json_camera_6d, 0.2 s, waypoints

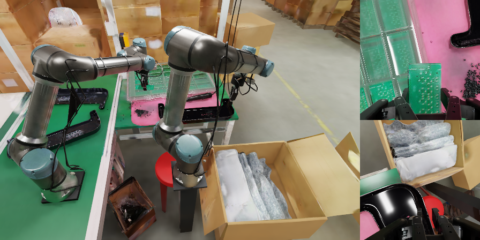R 301 -104 1171, -21 87 44, -17 41 -89, 22. L -236 -229 1343, 0 72 70, -3 70 -72, 59. Camera 1670, 0 -71 -70
{"right": {"position": [0.301, -0.104, 1.171], "rotation": [0.961, 0.268, -0.064, -0.174, 0.412, -0.894], "gripper": 0.022}, "left": {"position": [-0.236, -0.229, 1.343], "rotation": [0.999, 0.025, -0.023, -0.034, 0.695, -0.718], "gripper": 0.059}}

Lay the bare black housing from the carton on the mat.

{"right": {"position": [0.398, -0.049, 1.121], "rotation": [0.917, 0.390, -0.086, -0.288, 0.496, -0.819], "gripper": 0.022}, "left": {"position": [-0.177, -0.195, 1.303], "rotation": [0.913, 0.287, -0.291, -0.409, 0.634, -0.656], "gripper": 0.019}}
